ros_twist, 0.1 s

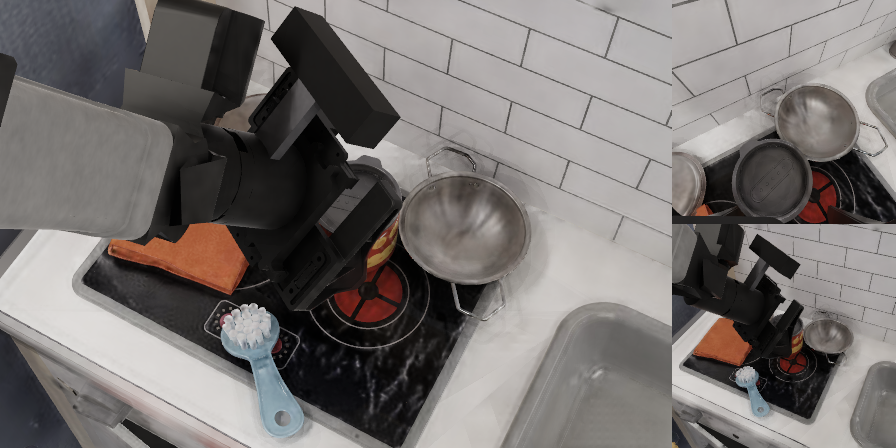R 407 7 41, 59 -40 -70, -52 -85 4, 74. Camera 95 -175 676, 45 25 -86, 48 -88 0

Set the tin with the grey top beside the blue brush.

twist: {linear: {x: 0.025, y: -0.015, z: -0.022}, angular: {x: 0.03, y: 0.00, z: -0.02}}
gripper: {position: 0.074}
